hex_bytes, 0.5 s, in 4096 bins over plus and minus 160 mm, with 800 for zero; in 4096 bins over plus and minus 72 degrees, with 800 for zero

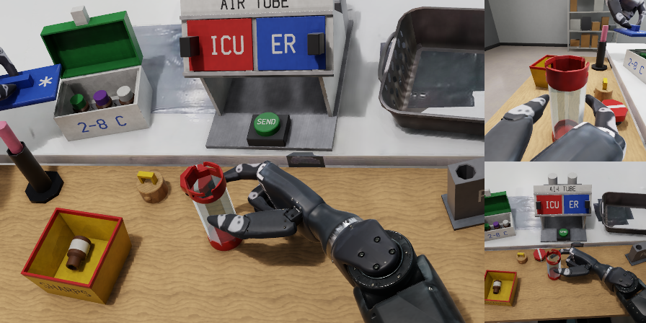R -178 639 473, -100 10 1, 1 1 100, 41, tips 8 88 167, 8 148 177, -5 102 119, -25 104 120, -43 106 119. L -446 587 681, 48 86 16, -6 -15 99, 10, tips -17 92 164, -17 132 173, -2 100 118, 18 103 120, 36 106 119. Camera 693, -17 76 63, 98 22 0

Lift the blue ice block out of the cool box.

800800800800800800FFF800800800800800800800800800800800800800800800AB587489976681B71FFFF800800800800800800800800800800800800800800800
